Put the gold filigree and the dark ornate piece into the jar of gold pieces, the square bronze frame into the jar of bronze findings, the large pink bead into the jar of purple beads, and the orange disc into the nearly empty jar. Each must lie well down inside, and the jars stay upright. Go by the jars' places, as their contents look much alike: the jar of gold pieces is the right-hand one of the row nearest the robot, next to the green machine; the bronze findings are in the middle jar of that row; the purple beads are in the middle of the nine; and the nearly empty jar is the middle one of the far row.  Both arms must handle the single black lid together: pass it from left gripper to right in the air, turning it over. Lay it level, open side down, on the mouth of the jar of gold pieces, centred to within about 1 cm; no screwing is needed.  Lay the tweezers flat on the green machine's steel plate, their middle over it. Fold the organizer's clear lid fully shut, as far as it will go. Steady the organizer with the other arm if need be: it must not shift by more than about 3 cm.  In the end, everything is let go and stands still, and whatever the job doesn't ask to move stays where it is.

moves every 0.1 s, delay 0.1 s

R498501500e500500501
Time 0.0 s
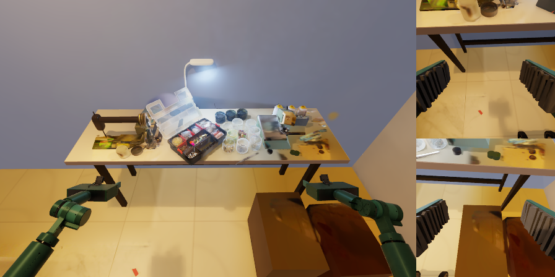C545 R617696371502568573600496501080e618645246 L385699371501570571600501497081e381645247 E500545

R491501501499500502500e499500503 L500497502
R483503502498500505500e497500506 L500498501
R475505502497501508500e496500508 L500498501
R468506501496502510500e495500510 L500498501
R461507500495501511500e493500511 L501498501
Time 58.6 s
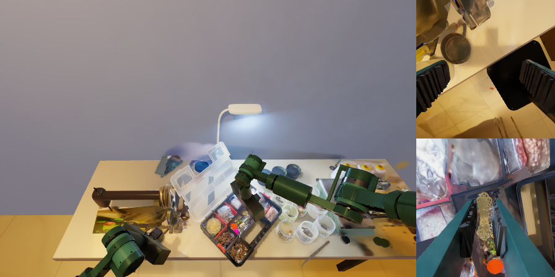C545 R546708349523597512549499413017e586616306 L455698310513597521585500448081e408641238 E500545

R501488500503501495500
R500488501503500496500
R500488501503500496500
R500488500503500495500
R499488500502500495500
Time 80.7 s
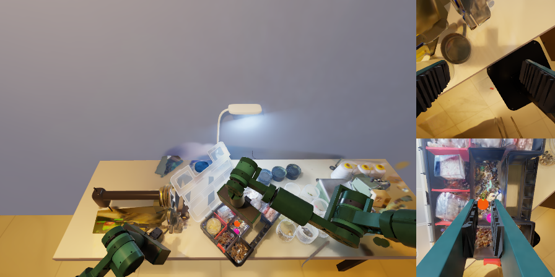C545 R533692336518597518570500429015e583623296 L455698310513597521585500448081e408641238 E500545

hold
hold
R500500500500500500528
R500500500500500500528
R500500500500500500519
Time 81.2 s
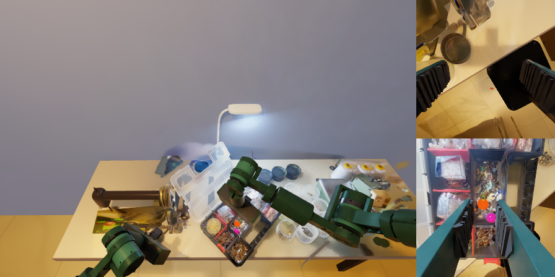C545 R533692336518597518570500429029e583623296 L455698310513597521585500448081e408641238 E500545

R500500500500500500507
hold
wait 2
R500505500
R500510500
R500507500
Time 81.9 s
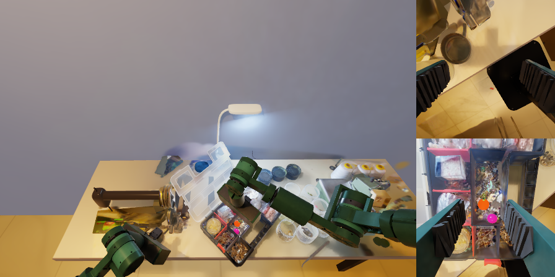C545 R533693337518597518570500429043e583623296 L455698310513597521585500448081e408641238 E500545

R500507500
R500509500
R500508500
R500507500
R499507499
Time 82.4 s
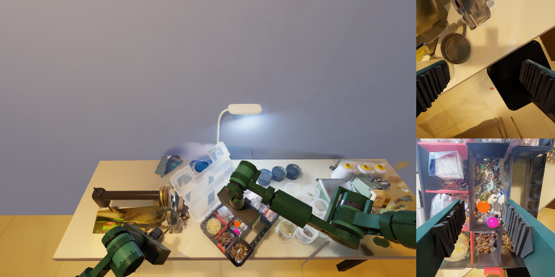C545 R534697337518597519570500429043e583624295 L455698310513597521585500448081e408641238 E500545

R499507500
R500506500
R500505500
R500505500
R500504500
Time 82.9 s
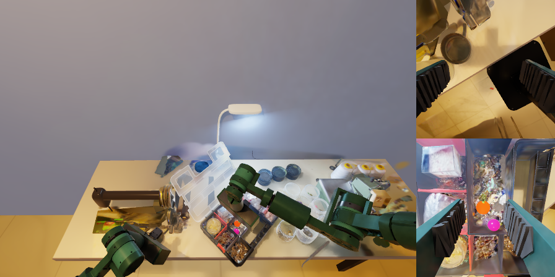C545 R534700337518597519570500429043e583624295 L455698310513597521585500448081e408641238 E500545

R500504500
R499504500
R500504500
R500502500
R500502499e500497504
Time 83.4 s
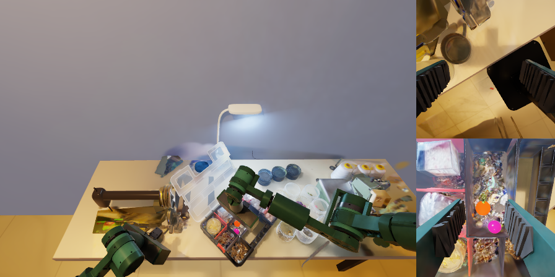C545 R533702337518597519570500429043e583624294 L455698310513597521585500448081e408641238 E500545

R500503500e500497504
R500504500
R500504500
R500504500
R499503500
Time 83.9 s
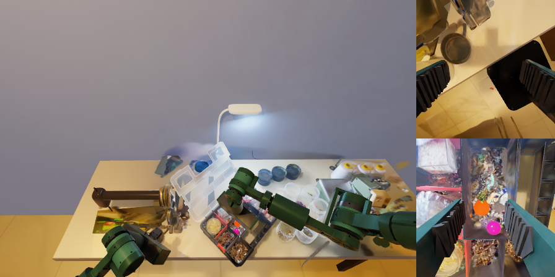C545 R534704336518597518570500429043e583624295 L455698310513597521585500448081e408641238 E500545

R499503500
R500502500
hold
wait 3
R500500500500492500500
R500499500500484500500
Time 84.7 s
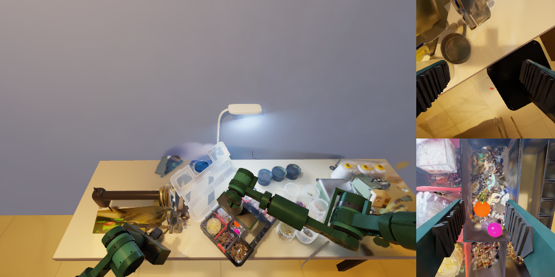C545 R533705337518597519572500431043e583624295 L455698310513597521585500448081e408641238 E500545

R500499500500482500500
R500499500500482500500
R501499501500482500500
R501499501500482500500
R501499500500483499500
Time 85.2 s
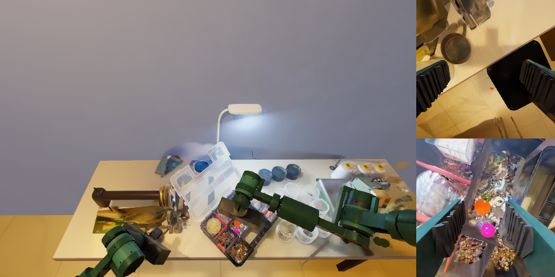C545 R533705337510597524591500459043e591625296 L455698310513597521585500448081e408641238 E500545

R501499500500483500500
R500499501500482500500
R501499501500482500500
R500499500500483500500
R501499500500483500500
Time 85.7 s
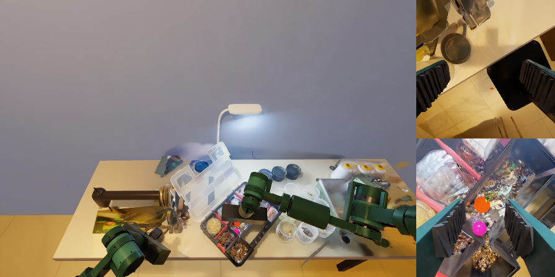C545 R533704336502597525600500493043e598624299 L455698310513597521585500448081e408641238 E500545

R501499500500482500500
R501499501501482500500
R500499501500482500500
R500499500500483500500
R500498500500483500500
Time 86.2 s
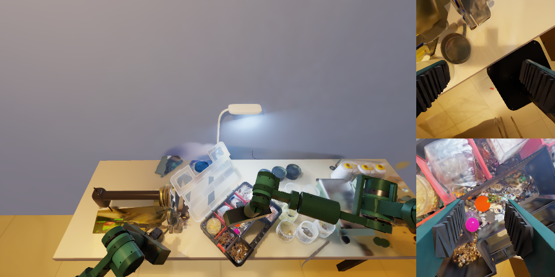C545 R533704336493597525596500527043e606622303 L455698310513597521585500448081e408641238 E500545

R501499500500482500500
R501499501500482500500
R501499501500483500500
R500498500500483500500
R500499500500482500500
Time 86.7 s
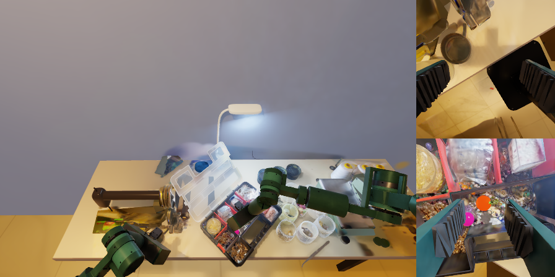C545 R532703336485597521581500559043e611618307 L455698310513597521585500448081e408641238 E500545

R500499500500482500500
R501499500500483500500
R501499500500483500500
R500499500500483500500
R500498500500482500500
